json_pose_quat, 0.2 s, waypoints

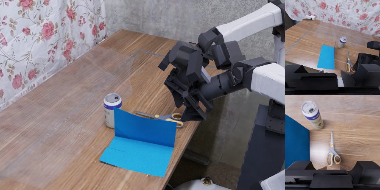R 336 -62 103, 49 0 -87, 4 -100 2, 46. L 272 107 201, 81 6 -59, 19 -97 16, 61. Camera 112 775 732, 33 -75 -57, -91 -41 0
{"right": {"position": [0.336, -0.062, 0.103], "rotation": [0.004, 0.967, 0.020, 0.253], "gripper": 0.046}, "left": {"position": [0.272, 0.107, 0.201], "rotation": [0.026, 0.883, 0.122, 0.452], "gripper": 0.061}}

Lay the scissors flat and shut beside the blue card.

{"right": {"position": [0.329, -0.064, 0.111], "rotation": [-0.001, 0.968, 0.021, 0.251]}, "left": {"rotation": [0.027, 0.883, 0.122, 0.452], "gripper": 0.060}}
